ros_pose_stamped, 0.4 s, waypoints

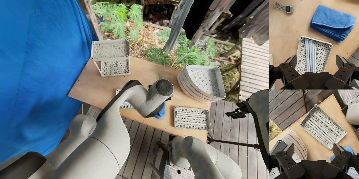R 263 -420 332, 1 4 -100, -74 68 2, 85. L 269 21 218, 14 5 -99, -91 -39 -15, 85. Camera 60 87 922, 33 7 -94, 21 -98 0
right_pose: {position: {x: 0.2631, y: -0.4200, z: 0.3324}, orientation: {x: -0.402, y: 0.916, z: 0.015, w: 0.012}}
right_gripper: {position: 0.0848}
left_pose: {position: {x: 0.2694, y: 0.0205, z: 0.2181}, orientation: {x: -0.832, y: 0.550, z: -0.044, w: 0.059}}
left_gripper: {position: 0.0849}

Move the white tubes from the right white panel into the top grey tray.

right_pose: {position: {x: 0.1581, y: -0.5146, z: 0.3576}, orientation: {x: -0.278, y: 0.960, z: 0.001, w: 0.001}}
left_pose: {position: {x: 0.2470, y: -0.1333, z: 0.1755}, orientation: {x: -0.804, y: 0.590, z: -0.046, w: 0.055}}
